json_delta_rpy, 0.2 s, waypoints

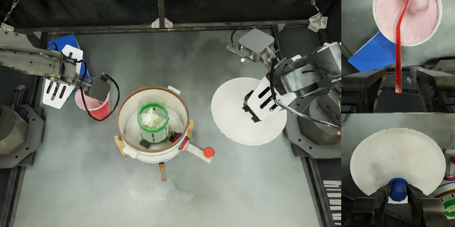R -43 -197 268, 28 23 -93, -66 75 -1, 25. L 97 264 157, 38 23 -89, -89 34 -29, 36. Camera -317 -14 778, 44 -1 -90, -3 -100 0

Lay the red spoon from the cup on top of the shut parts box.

{"right": {"position": {"x": 0.7, "y": 9.0, "z": 37.6}, "rotation": {"roll": 0.5, "pitch": 0.4, "yaw": 0.9}, "grip": 0.00}, "left": {"position": {"x": -0.1, "y": 0.0, "z": 0.0}, "rotation": {"roll": -0.1, "pitch": 0.1, "yaw": -0.1}}}
